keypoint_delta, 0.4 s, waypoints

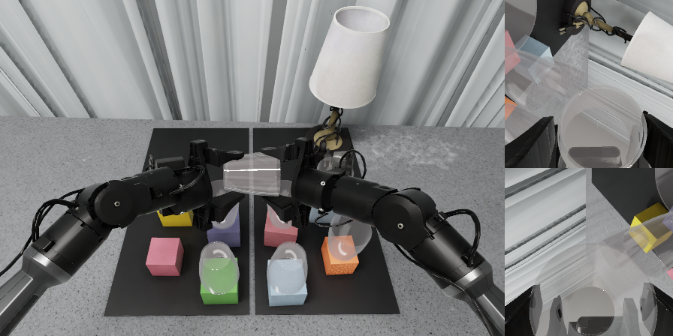R 29 435 343, -71 38 59, 1 84 -54, 74. L -28 435 339, 71 37 60, -2 -84 54, 68. Camera 699, 0 77 63, 100 0 0

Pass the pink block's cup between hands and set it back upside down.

R500500500500505497500495503 L500502503500508494499488510
